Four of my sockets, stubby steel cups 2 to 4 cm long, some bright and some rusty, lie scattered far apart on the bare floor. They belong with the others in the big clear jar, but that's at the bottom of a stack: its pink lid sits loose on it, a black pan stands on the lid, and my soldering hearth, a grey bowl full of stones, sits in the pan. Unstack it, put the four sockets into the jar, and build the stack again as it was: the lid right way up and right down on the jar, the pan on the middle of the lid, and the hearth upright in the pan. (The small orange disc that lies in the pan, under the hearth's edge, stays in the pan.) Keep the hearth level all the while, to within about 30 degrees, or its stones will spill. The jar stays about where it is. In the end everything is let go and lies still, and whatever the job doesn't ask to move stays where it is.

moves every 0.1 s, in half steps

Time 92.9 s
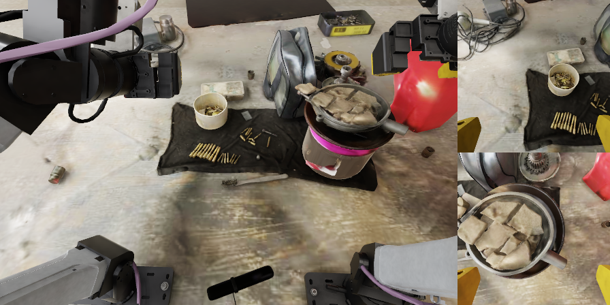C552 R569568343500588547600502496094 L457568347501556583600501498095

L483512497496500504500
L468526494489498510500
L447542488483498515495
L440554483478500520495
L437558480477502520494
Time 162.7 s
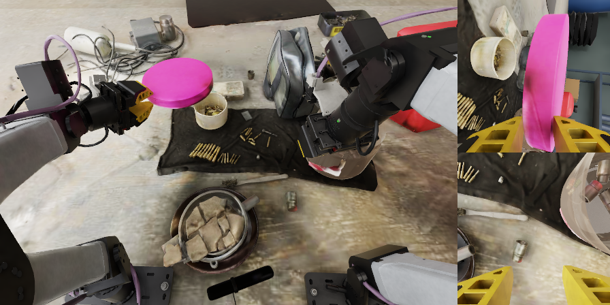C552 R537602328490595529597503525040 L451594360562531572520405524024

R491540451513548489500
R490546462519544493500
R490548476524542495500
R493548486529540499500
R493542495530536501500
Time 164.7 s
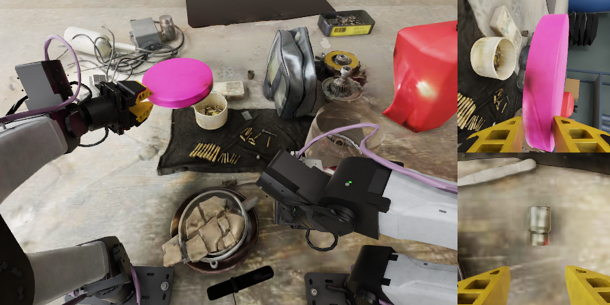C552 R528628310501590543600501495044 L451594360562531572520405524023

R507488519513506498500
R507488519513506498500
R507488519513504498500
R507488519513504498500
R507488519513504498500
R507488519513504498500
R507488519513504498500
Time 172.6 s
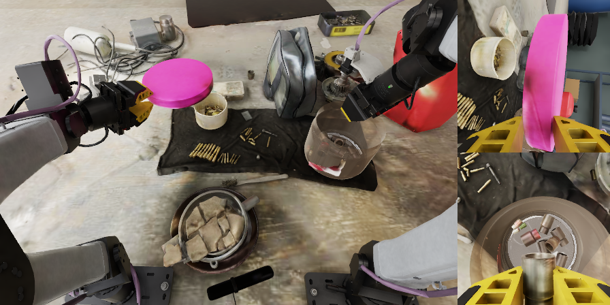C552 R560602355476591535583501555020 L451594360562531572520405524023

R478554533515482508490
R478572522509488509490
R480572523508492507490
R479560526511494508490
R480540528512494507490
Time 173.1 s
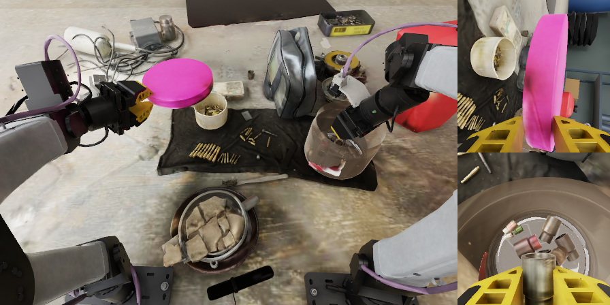C552 R559617356474590534581502558020 L451594360562531572520405524023

R480530528512494507490
R478526524511494508490
R478526520508494507490
R477522516506494508490
R478516513504496509490
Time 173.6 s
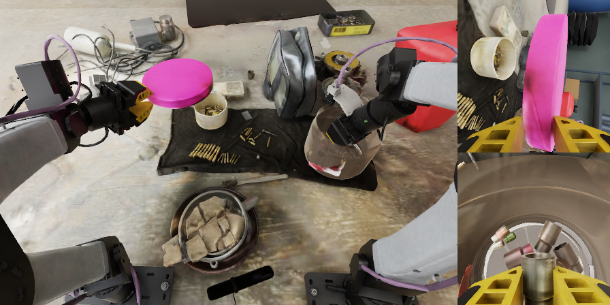C552 R559624358474589537581499559020 L451594360562531572520405524023

R478510511504496509490
R479512508504496509490
R479514508502496508490
R478516506502496508490
R478514509502496508490
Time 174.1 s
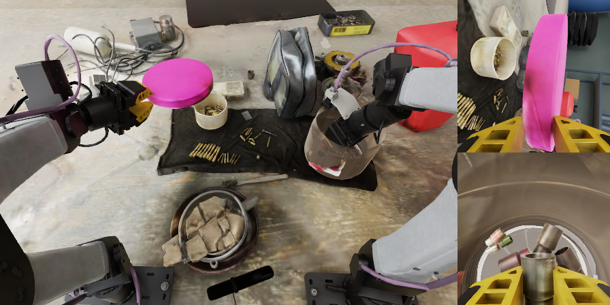C552 R559627359474589538580498559020 L451594360562531572520405524023

R478508506502496508514
R480502505502496508514
R482498504502496508512
R481500503500496509500
R480500501500496509500
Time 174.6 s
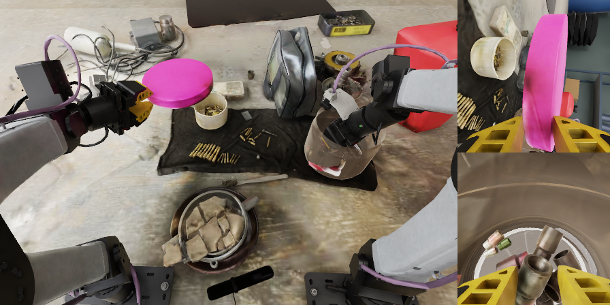C552 R559628360474589538580498560032 L451594360562531572520405524023

R480500501500496509500
R480500501500498509500
R480500501500496509500
R479500499498496510500
R479500499498496510500
R479500499498496510500
R479500499498496510500
R479500499498496510500
R479500499498496510500
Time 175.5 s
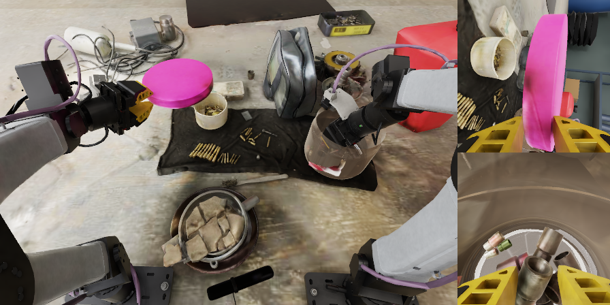C552 R558628360473588539580498560032 L451594360562531572520405524023

R482500500499498507500
R488500499498498505500
R493498499
hold
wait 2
R500472496
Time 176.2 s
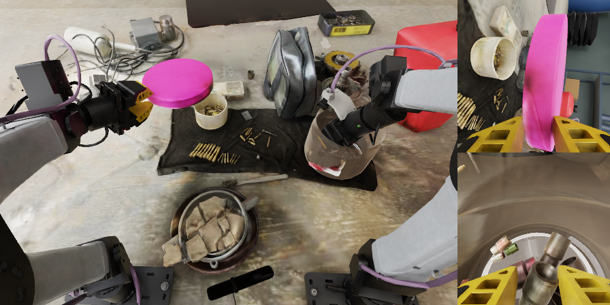C552 R556628360470588538579501561032 L451594360562531572520405524023

R502444495
R505400493
R509364491
R505350493505504497505
R498358492501508497505
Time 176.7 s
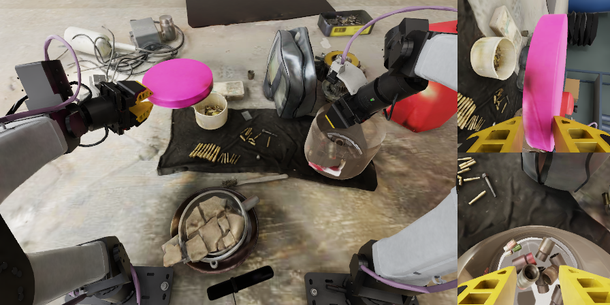C552 R557608362470587540579499561035 L451594360562531572520405524023

R485400505494516496500
R473436522490524494500
R466468539490530489500
R468490553492536488500
R475492563496542488500
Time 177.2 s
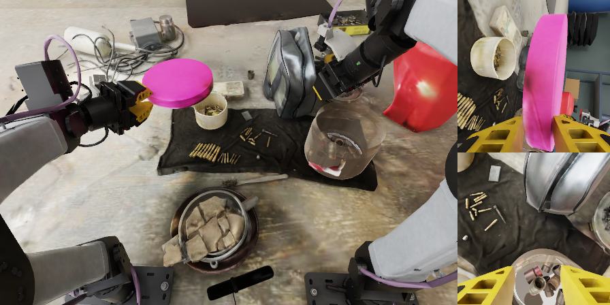C552 R548597368475588540584499555037 L451594360562531572520405524023

R480486572503546487500
R481478579510546488500
R481474583514546488500
R480474586517548489500
R478472591521548492500
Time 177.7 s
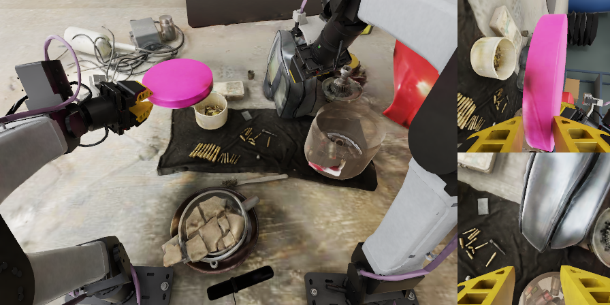C552 R538596382489589544594494534037 L451594360562531572520405524023

R478470591523548493500
R477468589527548496500
R478468591528546497500
R478466591530546498500
R476468592531546500500
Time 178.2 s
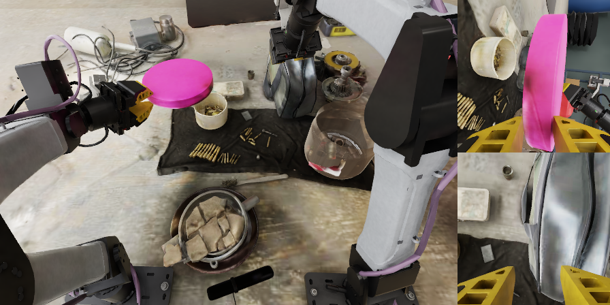C552 R530595396499585552599492514037 L451594360562531572520405524023

R475470590532546502500
R475474590534546506500
R475478590537546506500
R474484588538546508500
R473488589538546510500
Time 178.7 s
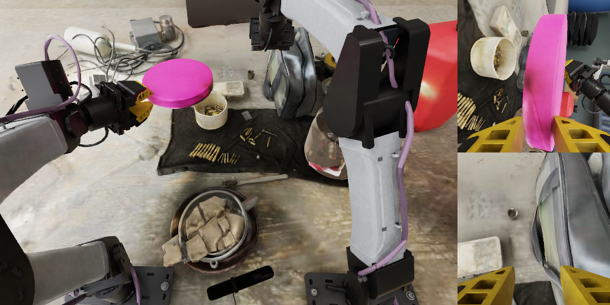C552 R519596413510577564599496490037 L451594360562531572520405524023

R474496587539544512500
R475502586540542514500
R480514577537540513500
R483520573538538515500
R486532563535532512500
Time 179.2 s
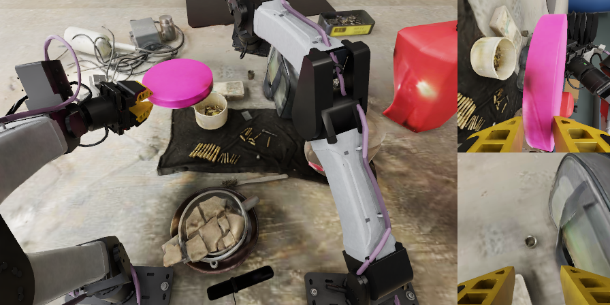C552 R511603424516569571596506473037 L451594360562531572520405524023

R490538556532528511500
R494544547530524507500
R501550538525520506500
R504542527520518504500
R505532524519514502500
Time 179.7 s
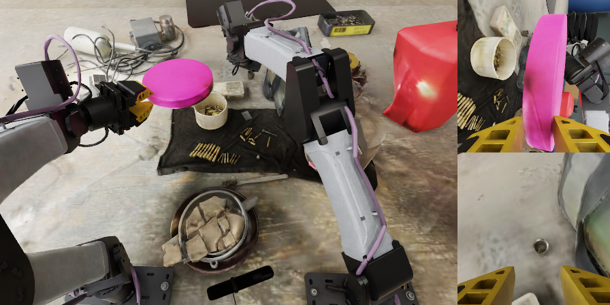C552 R508617430518563575593514465037 L451594360562531572520405524023

R505522524518514500500
R505520520517512498500
R507518519515512499500
R509518513513510498500
R511512513512510496500
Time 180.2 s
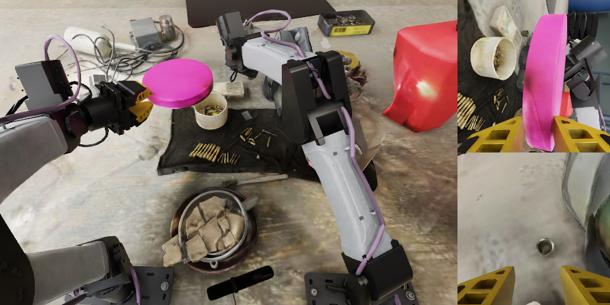C552 R507621431518561577592518464037 L451594360562531572520405524023

R511512513512510496500
R511514513512510496500
R512518510512510496500
R512520510509510496500
R512514510509510496500
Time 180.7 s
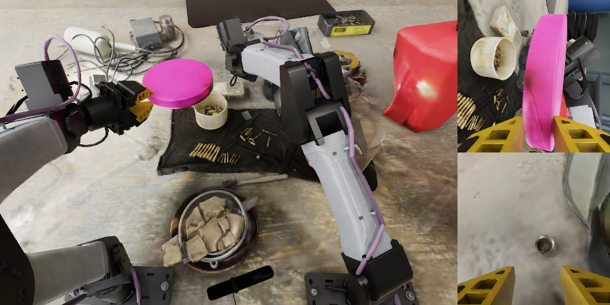C552 R507625432519561577591518464037 L451594360562531572520405524023

R512502510509510496500
R512496510509510496500
R512492510511510495500
R512492510511510495500
R512492510509510496500
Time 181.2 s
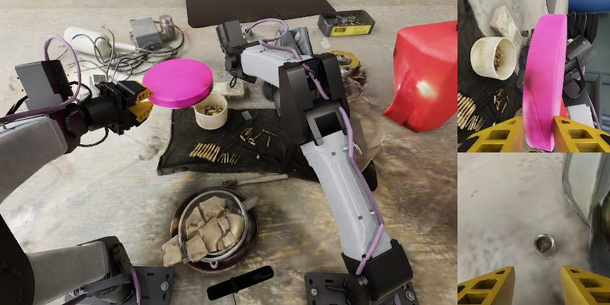C552 R507626432519560577591518463037 L451594360562531572520405524023

R512492510509508496500
R512492510509508496500
R512490510510508497500
R512490510510508497500
R512490510509508496500
R512490510509508496500
R512492510509508496500
R520496522513512494500
R528502533517514494500
R529510541517514494500
R530512543513512496500
R529506541512510496500
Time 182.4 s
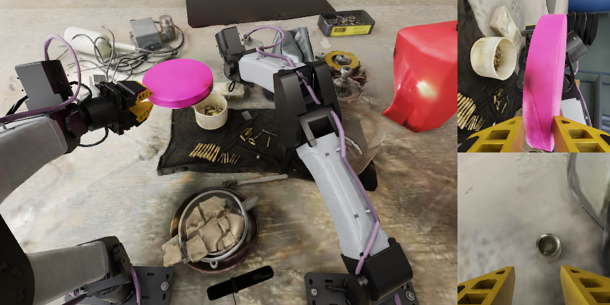C552 R506631435520559578591519463037 L451594360562531572520405524023

R532500538511510495500
R534494528509508496500
R529500523506506495500
R527504518504506494500
R522504518504506496500
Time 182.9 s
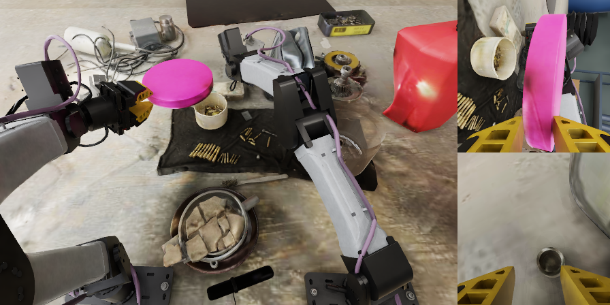C552 R508633438520558579590520462037 L451594360562531572520405524023

R521508516504504494500
R524510517504504494500
R524504517504504496500
R524504517504504496500
R523500515503504496500
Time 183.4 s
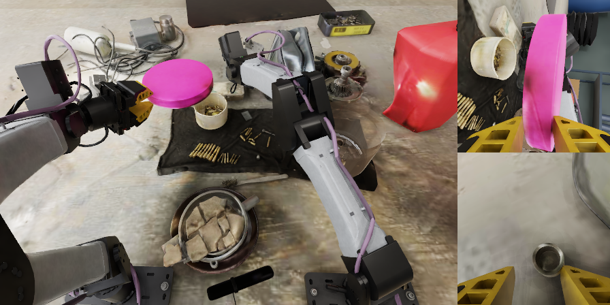C552 R508636439520559578591519463037 L451594360562531572520405524023

R523496515504506496500
R522494514504506496500
R523494511504506496500
R523494511504506496500
R523494511504506496500
R523494511504506496500
R523492511506506495500
R524492513507506496500
R524492513506506495500
R524492513506506495500
R524492513506506495500
R524492513507506496500
R524492513507506496500
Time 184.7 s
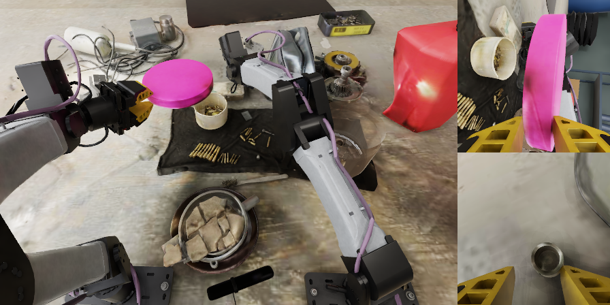C552 R508636439519559578591519463037 L451594360562531572520405524023

R521492512507506496500
R518494509504506496500
R515494508504506496500
R515494508504506496500
R517494507504506496500
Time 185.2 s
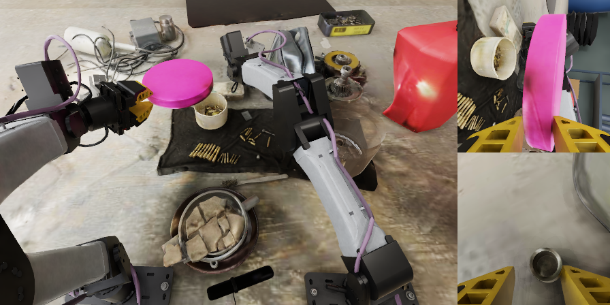C552 R508636440520559579591519463037 L451594360562531572520405524023

R516494505504506496500
R516494505504506496500
R516494505504506496500
R516494505504506496500
R516494505504506496500
R516496505504506496500
R514496506504504498500
R509498505
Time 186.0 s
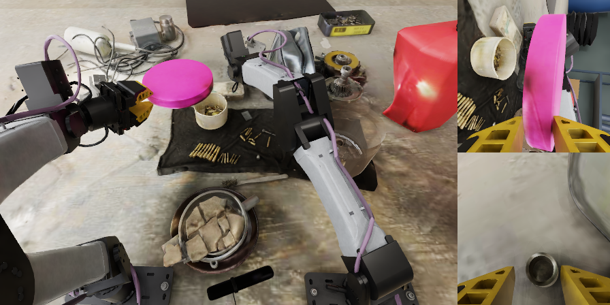C552 R510635440522558579590519462037 L451594360562531572520405524023

R506500504
R504500503
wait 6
R505502506504502498500
R508502512
R507502510
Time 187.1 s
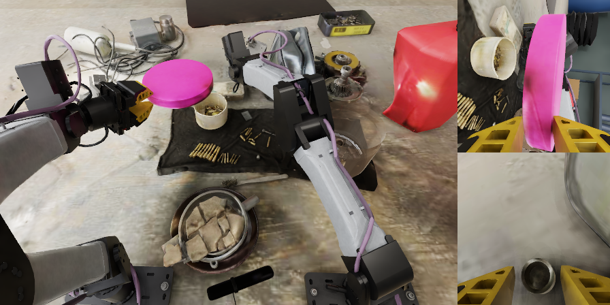C552 R511636441523556579590519461037 L451594360562531572520405524023

R505498506
R501492502
R498490501
R496490500
R496490502
R496490502502498499494
R496490502502498499494
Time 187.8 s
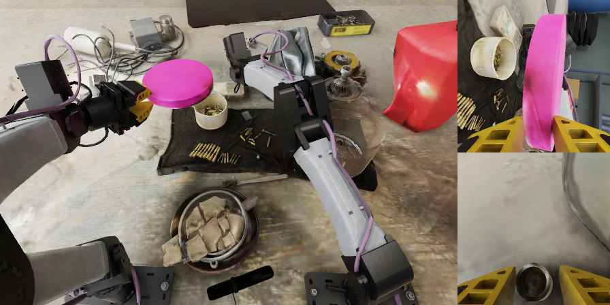C552 R512637442523556579590518461033 L451594360562531572520405524023

R496490500
R497492499
R497492499
R497492499
R496494497500500500468
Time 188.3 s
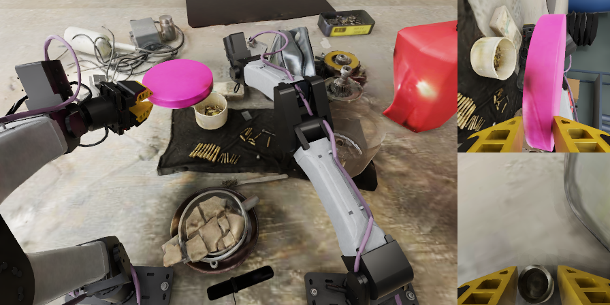C552 R511636442523555580590518461026 L451594360562531572520405524023

R496494497500500500468
R498494496498500501479
R498494496498500501480
R498494496498500501480
R498494496
R498494496
R498494496
R496494497
R496494497
R497494499
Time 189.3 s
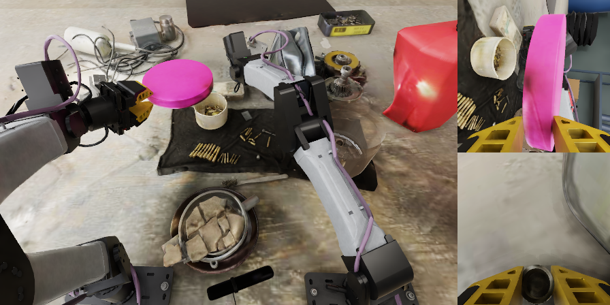C552 R512636442524556579591517461021 L451594360562531572520405524023

R496494502
R496494502
R496494502
R496494502
R496494502
R496494502
R496494502
R494472496
R491452491
R488426486
R490404480
R498372461
R501342444509500505490
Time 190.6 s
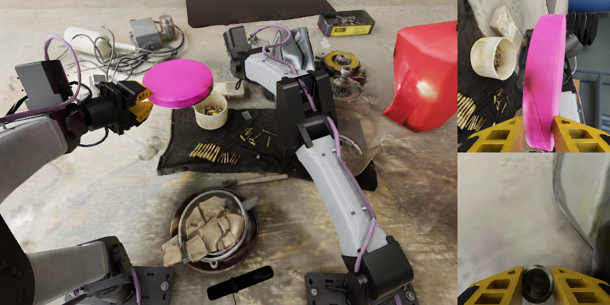C552 R513632437525561575591513460021 L451594360562531572520405524023

R498360454512500505490
R498352452517500507490
R507366437513500505490
R517380413505500502490
R517362413509502505490
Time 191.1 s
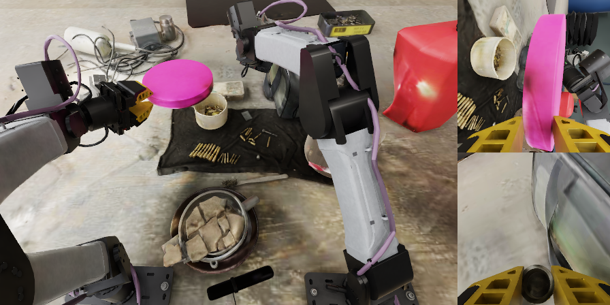C552 R517611424525560576591513460021 L451594360562531572520405524023

R517362420512502505490
R517378425509502505490
R519408426
R524430426498502501490
R528444421494504501490
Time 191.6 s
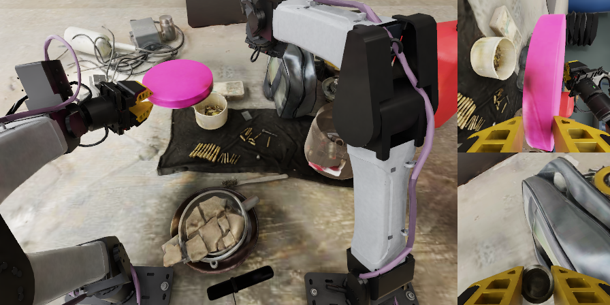C552 R522592412525559577590516459021 L451594360562531572520405524023

R534444419494506501490
R541448415494506501490
R549454414492508502490
R554464415490510503490
R557476416488510504490
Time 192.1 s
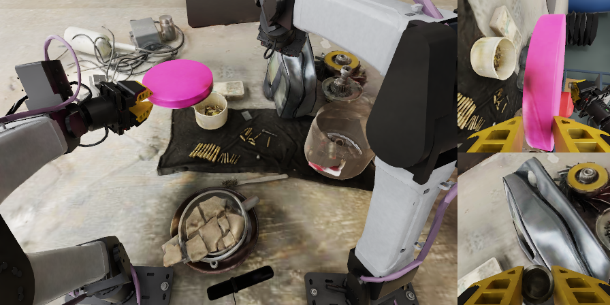C552 R528585399527563573589514456021 L451594360562531572520405524023

R564490417486512503490
R566498416484512503490
R562506418483512506490
R560512419481510507490
R559518422480510510490
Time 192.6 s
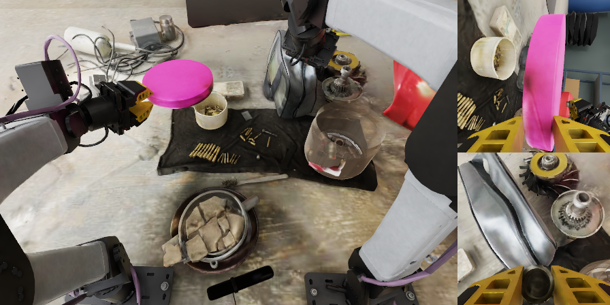C552 R541585385533571563584509447021 L451594360562531572520405524023

R559522424480512510490
R557524425480512510490
R554526424480512510490
R553528422480512510490
R553528422481512512490
